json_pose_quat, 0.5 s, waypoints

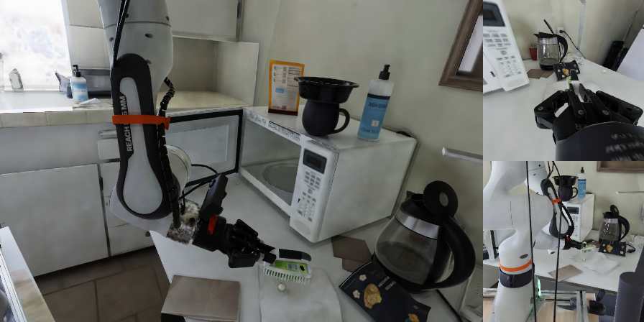R 473 -248 132, 60 -73 -31, -77 -64 2, 20. Camera 66 -495 542, 70 60 -39, 68 -73 8
{"arm": {"position": [0.473, -0.248, 0.132], "rotation": [0.254, 0.736, -0.340, 0.527], "gripper": 0.020}}

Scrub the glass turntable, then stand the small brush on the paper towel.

{"arm": {"position": [0.462, -0.310, 0.096], "rotation": [0.273, 0.714, -0.359, 0.536], "gripper": 0.000}}
